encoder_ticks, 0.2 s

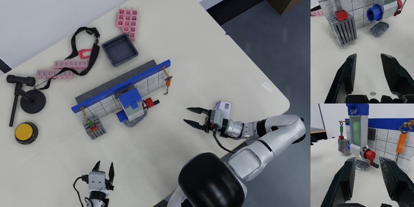R joints 4 -86 52 -28 42 -53 -16, 224 -131 148, 80 60 4, 60 -80 1, 36. L joints -35 106 -77 -20 -75 -31 -17, 259 188 109, 66 -62 -41, -68 -73 1, 39. Camera 80 115 1139, 23 -17 -96, -59 -81 0
2097,1069,2639,1732,2529,1450,1866,36,1653,3253,1166,1823,1196,1695,1854,39

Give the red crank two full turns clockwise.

done
